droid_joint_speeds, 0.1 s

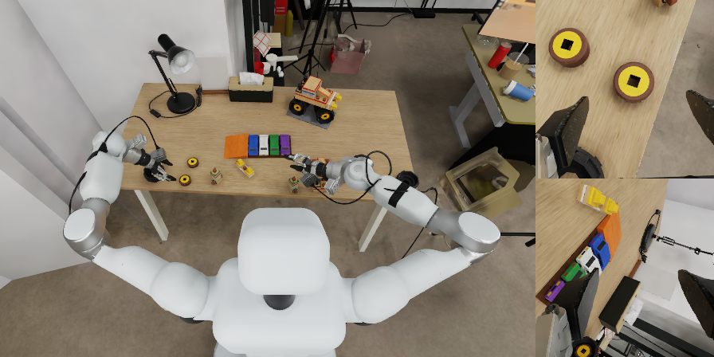R joints 30 26 -71 109 -18 13 -14, 551 -42 197, 53 75 -40, 3 46 89, 66. L joints -24 -27 58 -54 -33 8 80, 565 439 89, 19 -47 -86, -93 -37 -1, 76. Camera -171 20 1177, 55 2 -84, 2 -100 -1

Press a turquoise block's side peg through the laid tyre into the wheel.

[0.20, 0.14, -0.03, 0.06, -0.63, 0.41, -0.53, 0.37, -0.30, 0.00, 0.56, 0.02, -0.35, -0.09, -0.13, 0.25]
